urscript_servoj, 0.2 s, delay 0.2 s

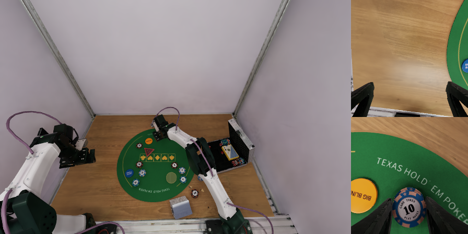R joints 34 145 122 -32 -1 -1, 518 39 32, 46 33 -82, 57 -82 -1, 39. L joints 17 83 73 -70 1 7, 267 384 159, 16 3 -99, 17 -99 0, 88. Camera -64 -50 817, 69 -3 -72, -3 -100 1
servoj([0.5878, 2.5256, 2.1274, -0.5659, -0.0189, -0.0116]) # right
rq_move(143) # right
servoj([0.3004, 1.4439, 1.2664, -1.2302, 0.0147, 0.1234]) # left
rq_move(0) # left

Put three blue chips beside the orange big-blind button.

servoj([0.5971, 2.5527, 2.1239, -0.5257, -0.0082, -0.0071]) # right
rq_move(152) # right
